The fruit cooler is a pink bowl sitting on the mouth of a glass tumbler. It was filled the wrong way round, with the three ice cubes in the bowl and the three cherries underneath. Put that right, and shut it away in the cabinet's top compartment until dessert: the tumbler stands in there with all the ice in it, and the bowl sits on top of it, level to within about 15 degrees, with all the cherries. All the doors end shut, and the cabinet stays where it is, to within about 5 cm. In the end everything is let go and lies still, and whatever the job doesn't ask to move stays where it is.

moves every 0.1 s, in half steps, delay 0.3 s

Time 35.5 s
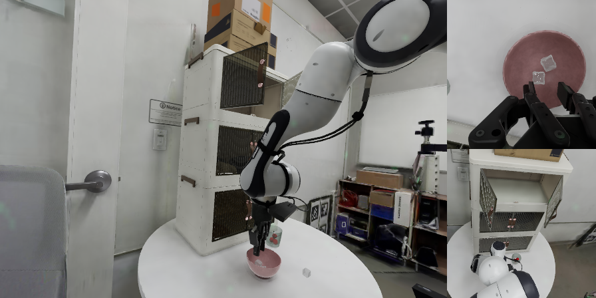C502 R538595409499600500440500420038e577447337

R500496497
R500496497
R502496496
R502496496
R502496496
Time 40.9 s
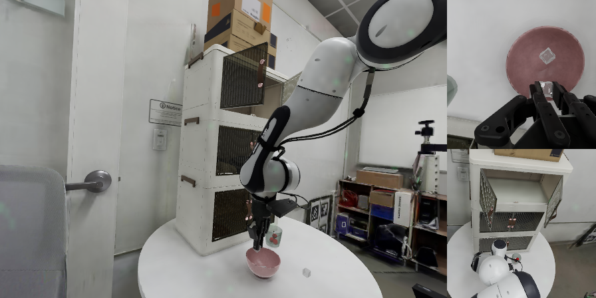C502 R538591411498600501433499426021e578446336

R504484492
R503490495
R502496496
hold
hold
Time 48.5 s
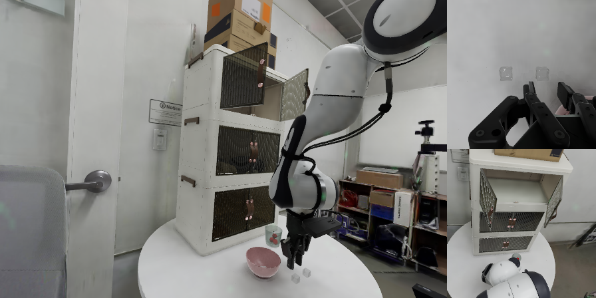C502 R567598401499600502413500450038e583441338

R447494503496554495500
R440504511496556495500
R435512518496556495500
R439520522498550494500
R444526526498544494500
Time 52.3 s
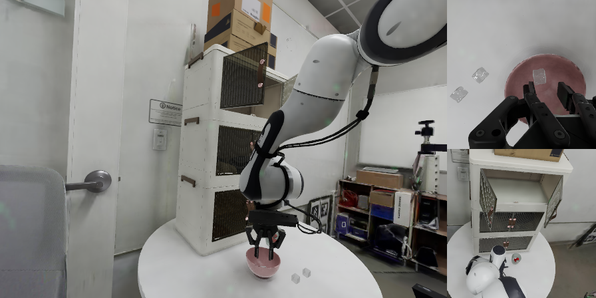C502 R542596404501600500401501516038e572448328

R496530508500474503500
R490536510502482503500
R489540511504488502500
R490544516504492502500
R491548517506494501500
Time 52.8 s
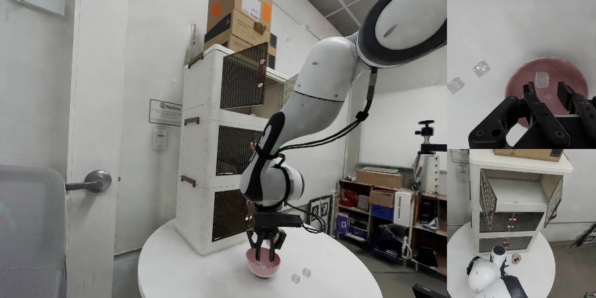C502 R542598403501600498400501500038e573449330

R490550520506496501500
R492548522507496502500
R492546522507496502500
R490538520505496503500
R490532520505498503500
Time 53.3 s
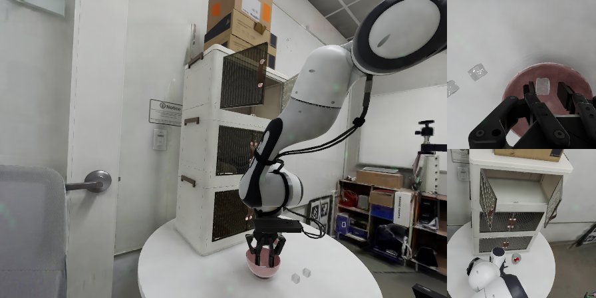C502 R542602402501600497400501498038e572452332

R489526519507498505500
R489522519507498505500
R494520512507498505500
R501518507505498503500
R501518507505498503462
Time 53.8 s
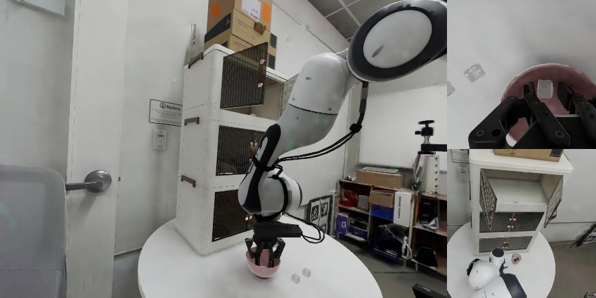C502 R542605402502600498400502497038e571454333

R502518509505498503462
R502518509505498503466
R500516510505498503476
R500516510505498503479
R500516510505498503479
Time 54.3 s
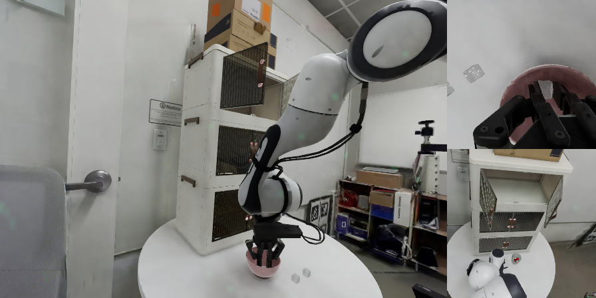C502 R542606402502600498400502497023e571454333

R501516507505500503479
R502516506
R502516503
R504516502
R504516502
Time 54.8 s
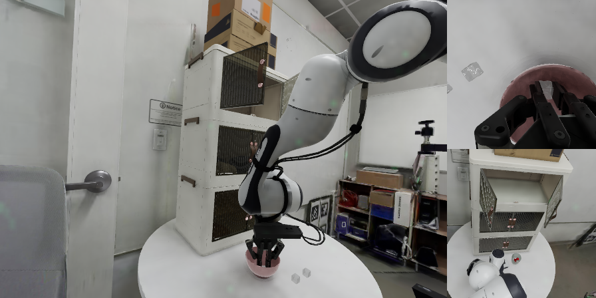C502 R542606403500600499400500496021e571454333

R509512498
R512508493
R512494493
R512478493
R512454493
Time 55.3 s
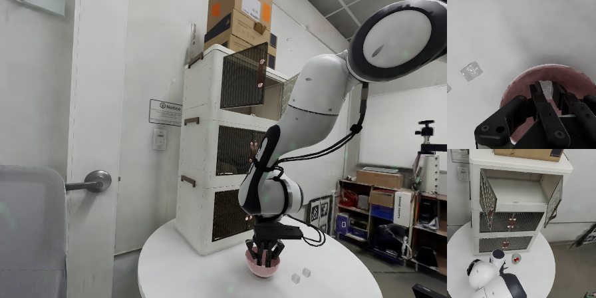C502 R542606403500600500400500497021e571454333

R512428493
R508408494
R504396489
R499408486
R496426485493500498490
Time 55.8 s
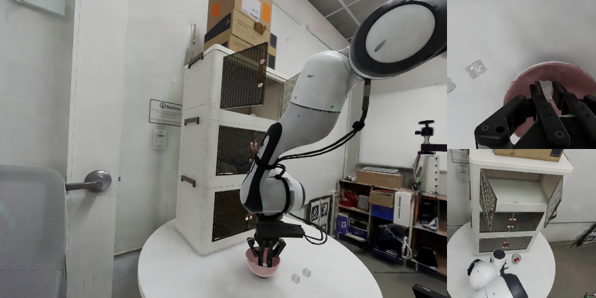C502 R543603404499600502400499497021e572452332

R499450486493502498490
R503468485493502495490
R508480484493504495490
R508484484495504494490
R506482485496502495490
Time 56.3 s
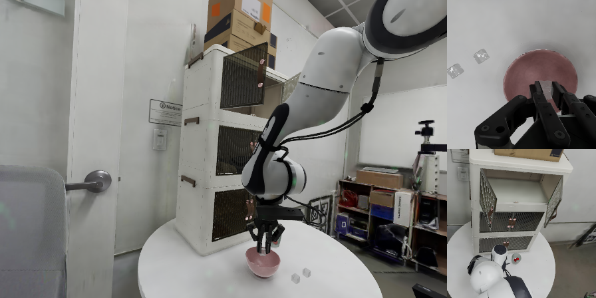C502 R541591405498600502400498495021e575444329

R505482486496502495490
R503484488
R503486490
R502490496
R502496499
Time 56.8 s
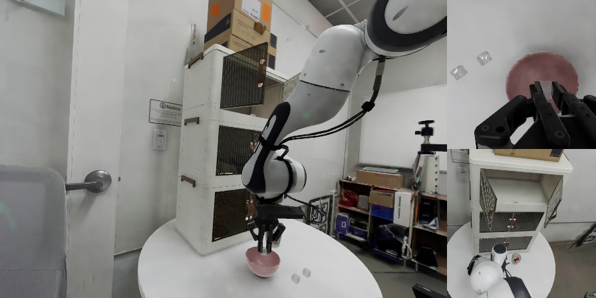C502 R542590404500600501400500495021e575444328

hold
hold
hold
hold
hold
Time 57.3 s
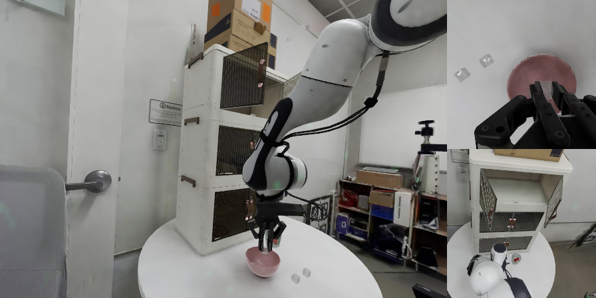C502 R542589403500600500400500496021e576442328

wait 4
R510502500500496500490
R519502498500492500490
R547504491500482500490
R571502487501472502490
R590498485501464502490
R598494482501462504490
R586490481502464506490
R585488479502464506490
R584490478502462506490
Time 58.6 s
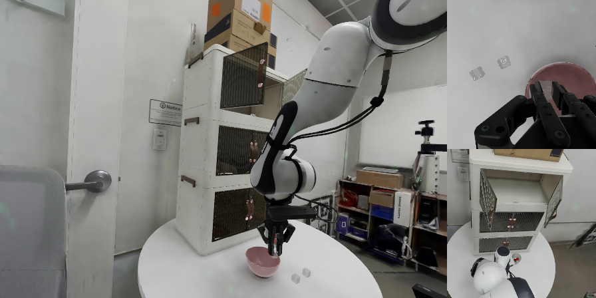C502 R552591401503600499401502484021e578441329

R575490479502466506490
R575504479502466506490
R575518482503464508490
R556518487505472506490
R547534491504476505490
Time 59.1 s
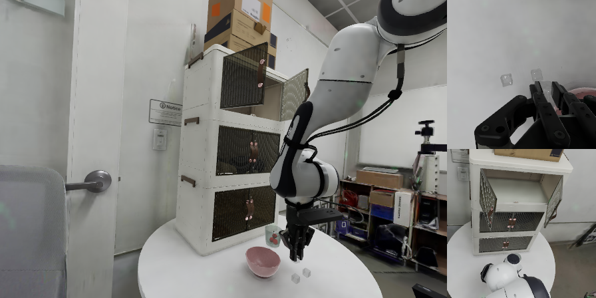C502 R569592398503600498407502463021e584436333

R532542495505480503490
R524544499505482503490
R521550504506488501490
R519550508506490501490
R514548512506494501490
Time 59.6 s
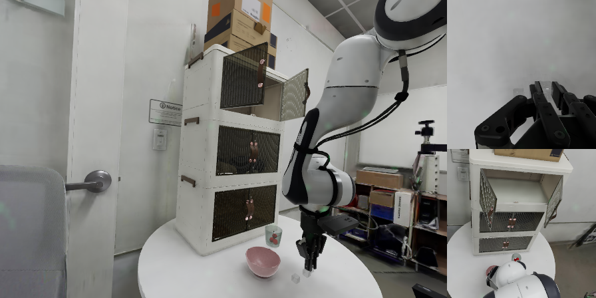C502 R578597394500600497415499448021e589436339

R507544515506496501490
R505534519506496501490
R502530519507498499490
R502528519507498499490
R502530519506500501490
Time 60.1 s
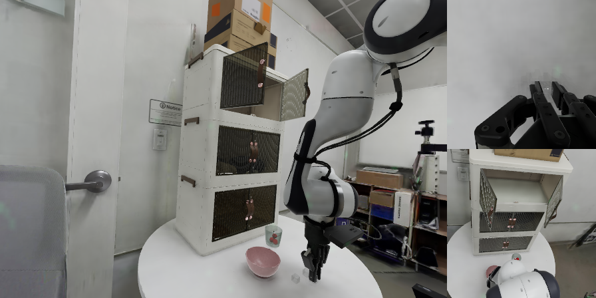C502 R580604392500600497417498444021e588440344

R504528518506500501490
R505526519506500501490
R505524519506500501490
R504520518506500501490
R504516518507500499490
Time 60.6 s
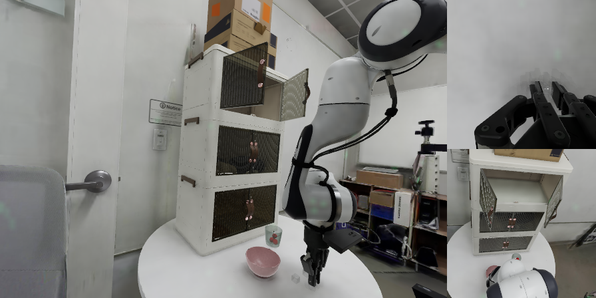C502 R580607392500600497418498443021e588442346

R504514518507498499517
R504514518507498499517
R504514518507498499517
R504514515506500501509
R504512512
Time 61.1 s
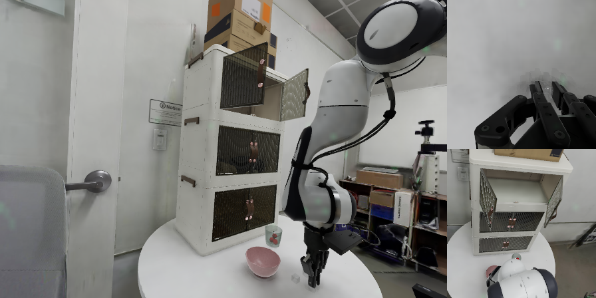C502 R580608392500600497418498443025e588443347

R505508509
R502502506
hold
R497496500
R499496498
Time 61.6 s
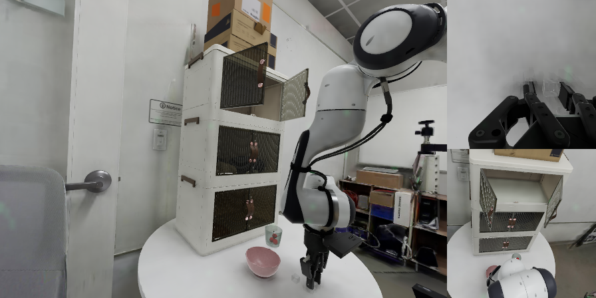C502 R581610394500600500418500443038e587445349

R500496497
R500496497
R500496497
R500496497
R500496497
R500496497
R500496497
R500496497
R500496497
R500496497
R500496497
R500496497
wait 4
R500496500
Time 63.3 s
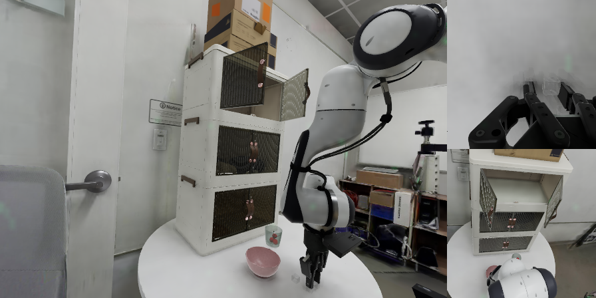C502 R581609395500600500418500443038e587445349

R500492500
R500476500
R500462500
R500446510500492500500
R501436517501486502500
R500436533501476504500
R502440544502466509500
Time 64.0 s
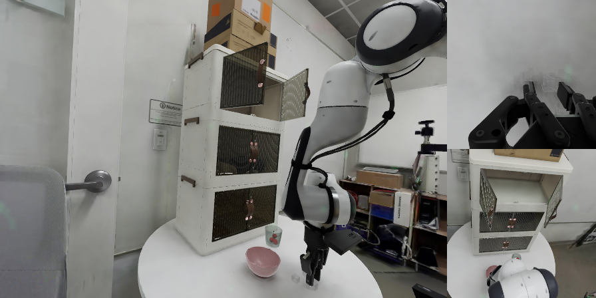C502 R581606395499600501418500443038e588443348

R503448559503458510532
R505454568501452512532
R504460573503448513529
R498462578503448513519
R493464582504446515510
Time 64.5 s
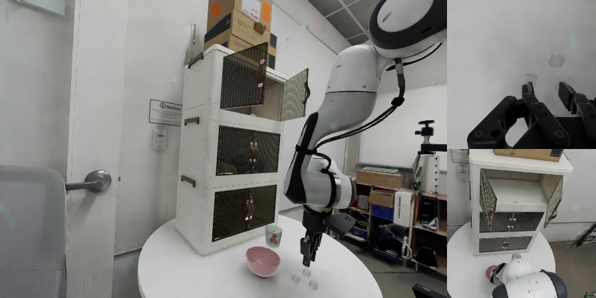C502 R580596403495600506429501429046e594436345

R491466583504446515500
R490472584504446518500
R490478584504448518500
R491494586503452523500
R491508589501454527500
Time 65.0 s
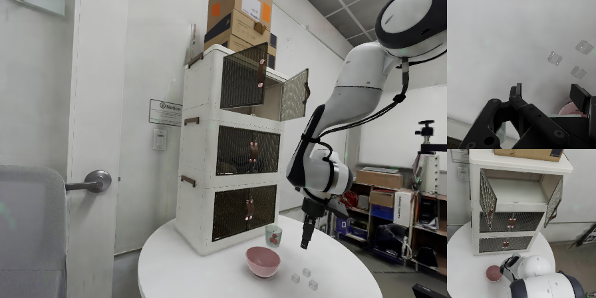C502 R581588417486599508456500410070e604433350

R490528591499456534500
R491546596498460540500
R489558600498462542519
R488566601498462542519
R484564599499466541516
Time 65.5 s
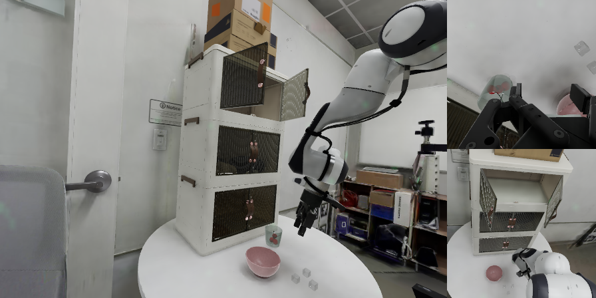C502 R581584430469595504484499401070e615435358

R480560592498470537506
R480554579499474534500
R482544558498482524500
R486540547498484520500
R490536539497484515500
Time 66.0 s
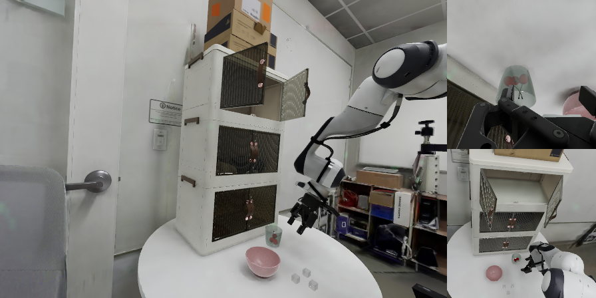C502 R581590445448585495506498400089e627447371

R491532535498484514500
R497532532497486512500
R501532530497488512500
R503532523497490510500
R503532520497490510500
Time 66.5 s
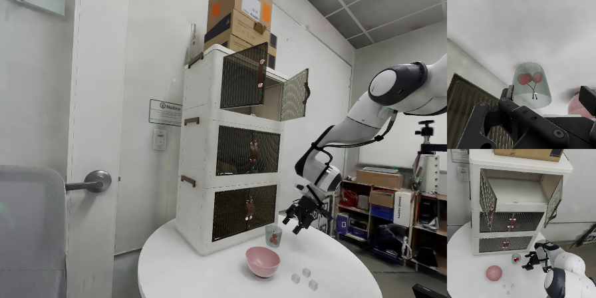C502 R579593452440579491515499401089e630457377

R502530519497490510500
R502528519496490508500
R504526515495492507500
R505526509495492504500
R505526503497494502500
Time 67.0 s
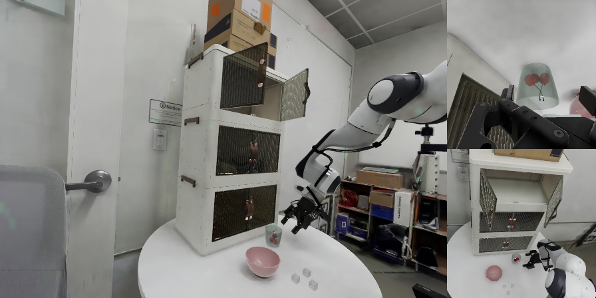C502 R578594456436576488519501402089e632462379

R504524502497494502500
R506522501496496501500
R506522501
R506520501
R504514502
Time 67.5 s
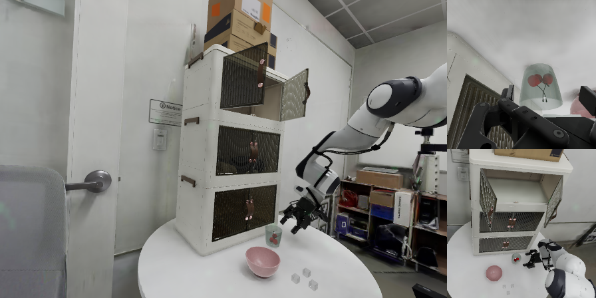C502 R578595457435575487521501402089e633465380

R501508502
hold
R498496501
R497494500
R499496498
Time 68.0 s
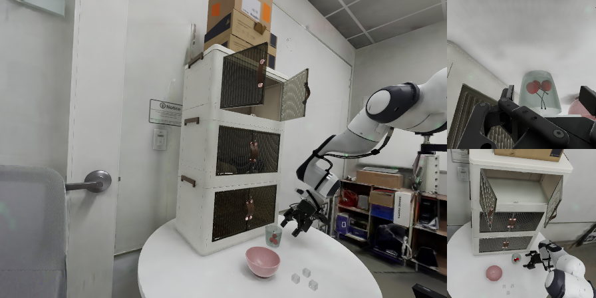C502 R579598457435574485522500403089e633468381

R500496497
R502498496
R502498496
R502498496
R502498496
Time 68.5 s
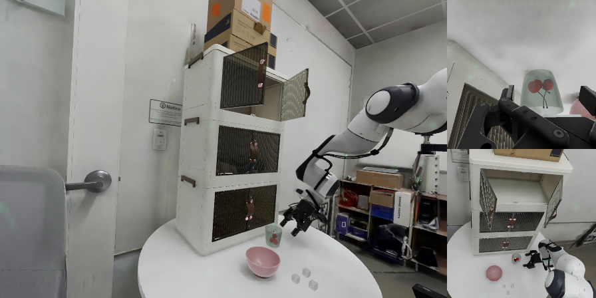C502 R579598457435574485522499402089e633469381

R502498496
R498500494
R493504495
R481514492
R471522489
R457530488
R450536488
R447536493
R446532499
R448526502504504499500
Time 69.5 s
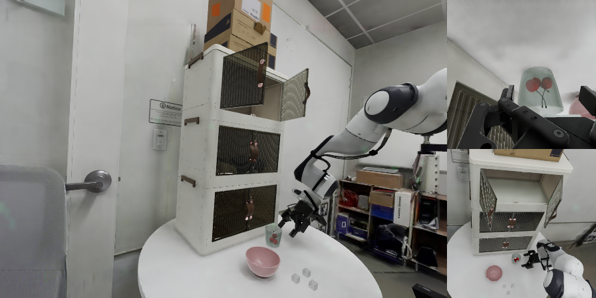C502 R575599455435574483523498403089e632469381

R449522507506504501500
R456518509506506501500
R460518511506506501500
R470516513504506499500
R478516514504506499500
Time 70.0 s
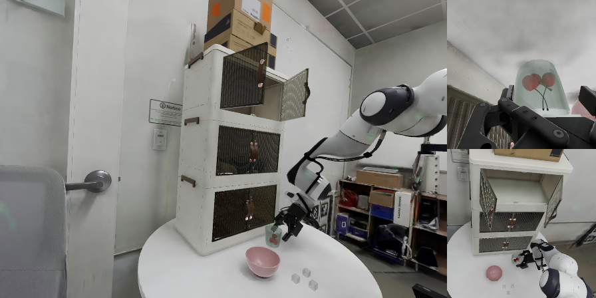C502 R566602452435574481525497403089e628471381

R485516517506506501500
R489516519506506501500
R492516519506508501500
R492516519506508501500
R491514517506506501460
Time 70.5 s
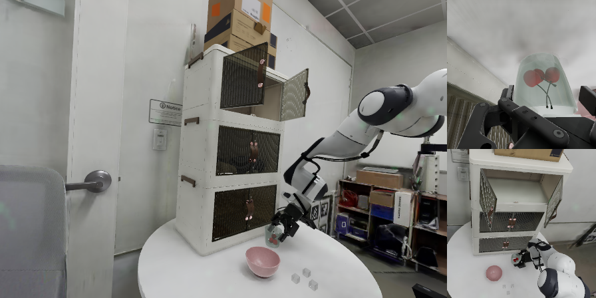C502 R562602451436574481525497403089e626471381

R493514513503504500460
R493510511503502500460
R495506507503500500460
R500506503503500500460
R503506500502500499460
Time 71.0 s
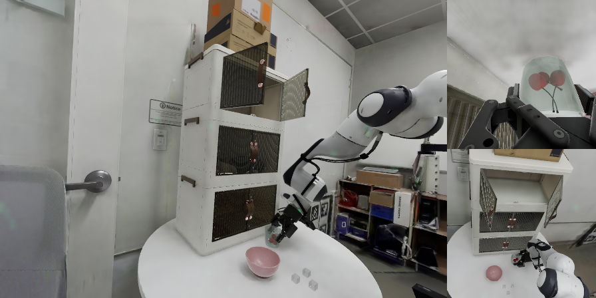C502 R561603452435574484522498403075e626472381

R503506498
R503506498
R503506498
R503506498
R503504498
R503500498
R503492498
R503482498
R503470498
R503458498
R505452496
R504448492
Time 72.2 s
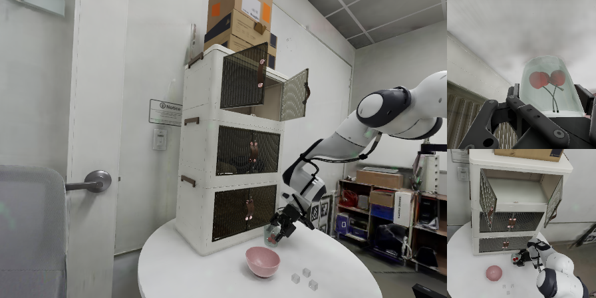C502 R561603453435574485521499402075e625473381

R504450489
R505454486
R505460483
R505462483
R505466483
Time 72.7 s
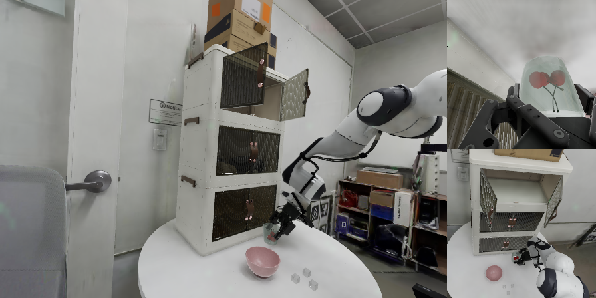C502 R561601455435575487521501402075e625471381

R506470488
R505480491
R503490495
R500498497
hold
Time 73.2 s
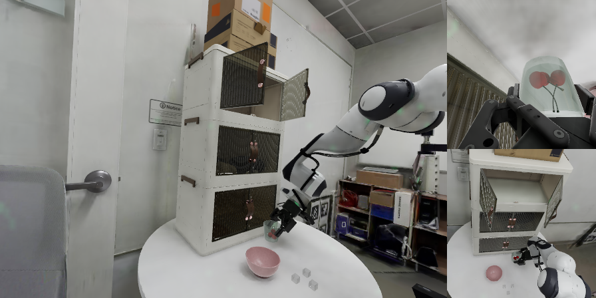C502 R561597454435575486522501402075e625468380

R498504501
R498504504
R497504505
R497504505
R497504505
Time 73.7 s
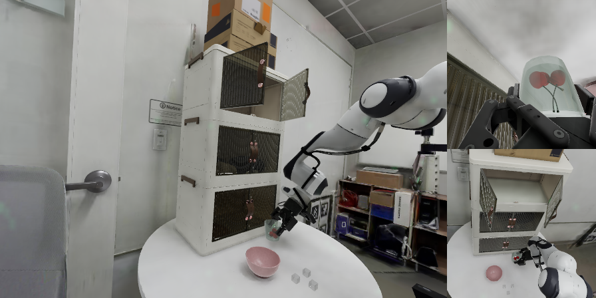C502 R562596452435575485522499402075e626466380

R497504505
R497504505
R497504505
R497504505
R497502505
R497502505
R497500502
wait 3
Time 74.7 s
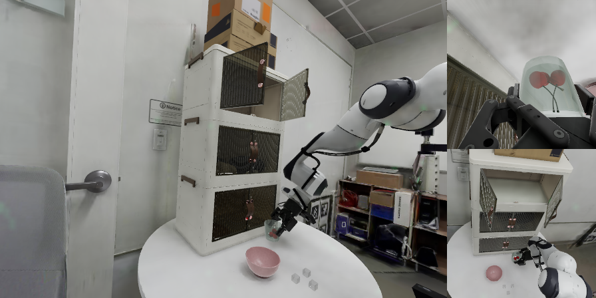C502 R561597453435575485522499402075e626467380

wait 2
R501498494502498496490
R501496489502498493490
R503494475505498481490
R505490461507500469490
R510486441511500453490
R515480428514498443490
R520472421515498438490
R524466417516498436490
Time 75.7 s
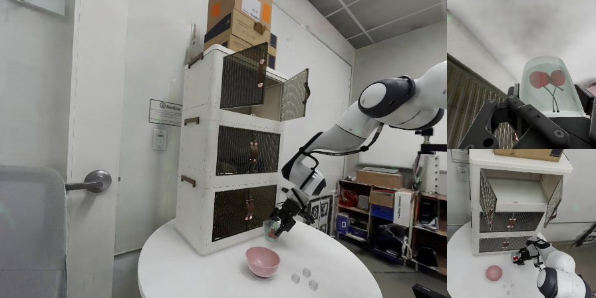C502 R560597451438577486521499402075e623465378

R533462419518500435490
R537462420519500437490
R536460423520500438490
R535460427520500441490
R534460430521500443490
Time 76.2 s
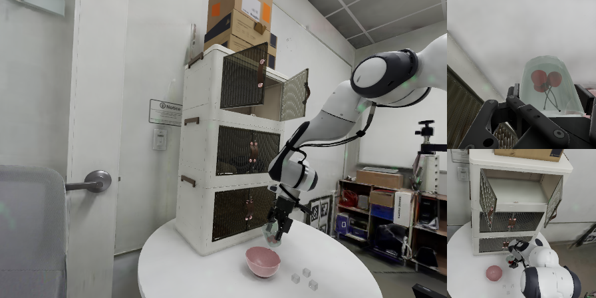C502 R558596439468594490523497403075e606453368

R531460433522500444490
R529460434521500446490
R527460433519500447490
R525458435517500446490
R523460439518500445490
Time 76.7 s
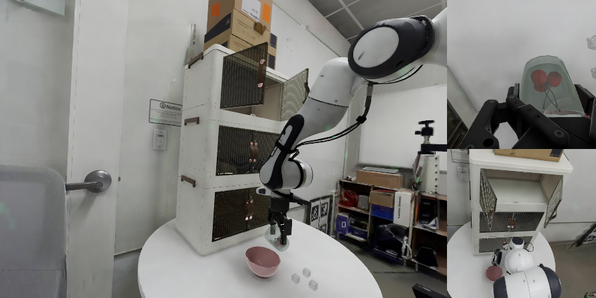C502 R561593426505600498523497403075e588446350

R517470454518500445490
R513478467520500444490
R505490486520498444490
R495496504520498444490
R489500519521496446490
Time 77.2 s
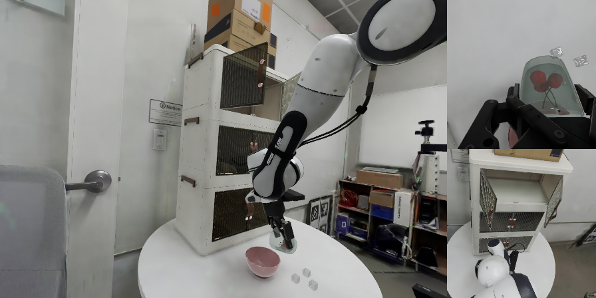C502 R562588412537593505522497402075e576447333

R485500527522496447490
R483500531522496450490
R482496529520496454490
R481492530520494457490
R479490529518494458490
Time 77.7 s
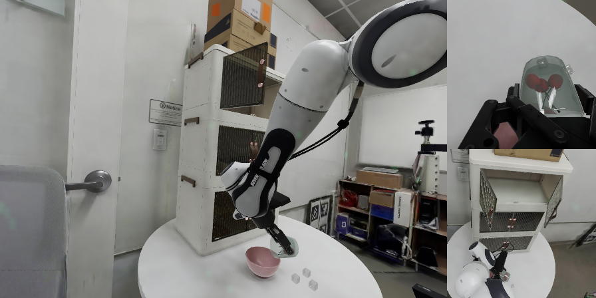C502 R561589407564576510520496402075e566459325

R480488526518494461490
R480488526516494462490
R480490526516494465490
R481490525515494468490
R483490526516494475490
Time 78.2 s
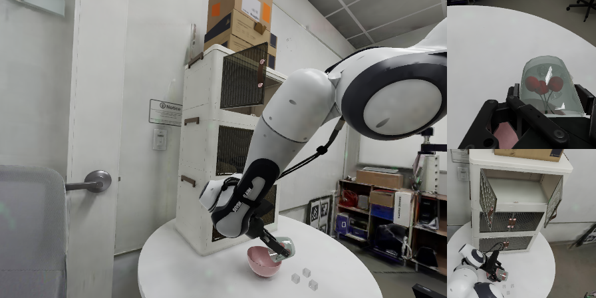C502 R558590407581558514520496402075e560476324

R487490528514494482490
R491486527510496487490
R493484526509496493490
R494482525508498494490
R496480524509496495490
